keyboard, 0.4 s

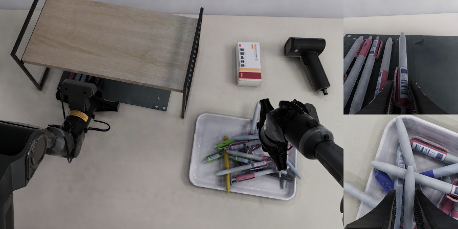R 236 828 266, 9 98 20, 20 18 -96, 19. L -202 857 432, 20 35 92, 98 0 -21, 14. Camera 877, 0 93 37, 100 0 0

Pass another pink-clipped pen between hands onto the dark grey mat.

R> x19 L> z15
